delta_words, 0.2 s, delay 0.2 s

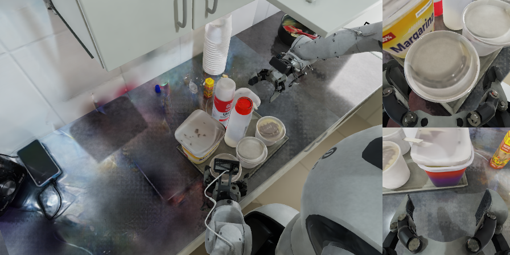R 267 755 620, -74 37 -56, -60 0 80, 108. L 119 765 299, 10 46 88, 99 -1 -11, 120. Camera 820, 1 85 52, 100 -1 0

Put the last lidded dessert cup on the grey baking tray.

R right 0 open 1 L left 7 up 5 near 62 tipaway 0 open 1
